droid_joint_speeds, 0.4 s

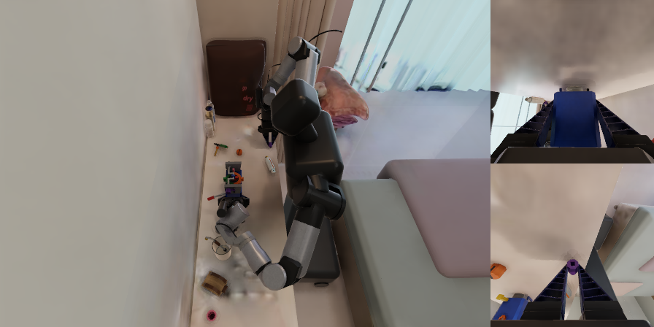R joints -41 -130 82 -140 -117 33 -8, 101 -324 26, -5 26 -96, -99 -15 1, 21. L joints -33 61 -38 -120 91 53 -48, 292 30 34, 2 -71 -71, 100 3 0, 76. Camera 231 654 1118, 1 -61 -79, -100 -1 0

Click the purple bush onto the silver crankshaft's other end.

[-0.22, 0.07, -0.85, -0.11, -0.17, 0.52, 0.86, 1.00, 0.00, 0.00, 0.00, 0.00, 0.00, 0.00, 0.00, 0.66]
